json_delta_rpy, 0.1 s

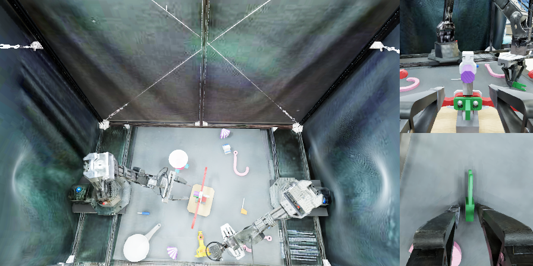R -212 -145 12, -4 7 -100, 88 47 0, 20. L 1 59 138, -21 -98 -2, -98 21 0, 54. Camera -219 16 1240, 44 -1 -90, 1 -100 1

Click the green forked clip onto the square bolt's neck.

{"right": {"position": {"x": -0.5, "y": -0.3, "z": 0.4}, "rotation": {"roll": 0.2, "pitch": -0.1, "yaw": 0.3}, "grip": 0.00}, "left": {"grip": 0.90}}
